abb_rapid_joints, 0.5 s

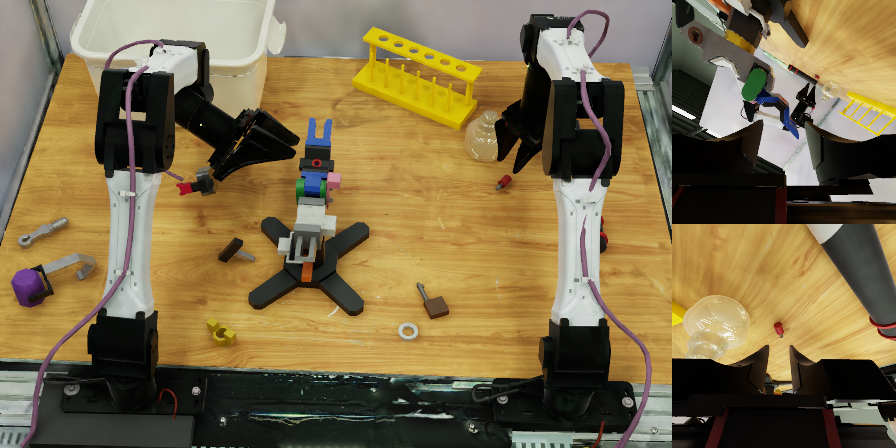R joints 1 137 122 -75 0 51, 443 -271 61, 0 0 -100, -77 -63 0, 29. L joints -5 133 106 -92 59 -92, 368 108 151, -32 -84 -44, 85 -5 -52, 66. Camera -668 0 1199, 64 2 -77, 3 -100 0
T_ROB_R: MoveAbsJ [0.9,137.0,121.8,-74.9,0.2,51.2], vmax, fine, tool0;
T_ROB_R: g_MoveTo 28.8;
T_ROB_L: MoveAbsJ [-5.4,133.0,105.6,-92.4,59.4,-91.6], vmax, fine, tool0;
T_ROB_L: g_MoveTo 66.5;

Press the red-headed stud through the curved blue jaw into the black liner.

T_ROB_R: MoveAbsJ [0.9,136.7,120.6,-73.6,0.1,50.9], vmax, fine, tool0;
T_ROB_R: g_MoveTo 28.9;
T_ROB_L: MoveAbsJ [-5.4,133.3,106.0,-93.1,60.1,-91.9], vmax, fine, tool0;
T_ROB_L: g_MoveTo 62.9;
